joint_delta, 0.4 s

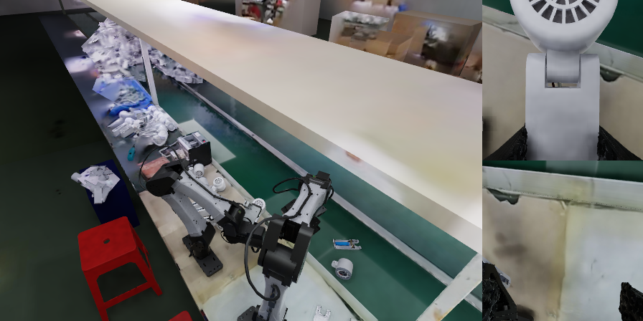R joints 24 94 83 -72 -14 23, 275 -12 166, 1 28 -96, 3 -96 -28, 82. L joints -55 63 27 -49 -52 -76, 195 139 85, 67 40 -62, 43 -90 -11, 41. Camera -238 -383 931, 47 63 -61, 80 -60 0

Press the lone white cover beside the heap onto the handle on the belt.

R422369377485525347499 L568535541459532441459
